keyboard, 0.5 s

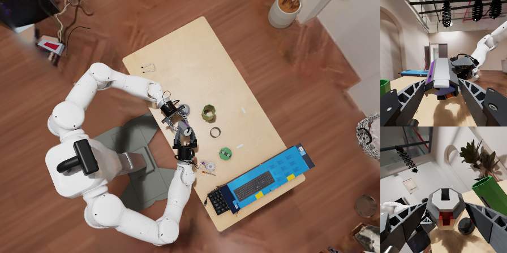R -28 1253 158, 2 -20 98, 81 57 10, 77. L -36 1263 172, 61 -10 -79, -79 0 -61, 60. Camera 1407, 0 99 14, 100 0 0

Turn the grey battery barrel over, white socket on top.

R> x31 L> x14
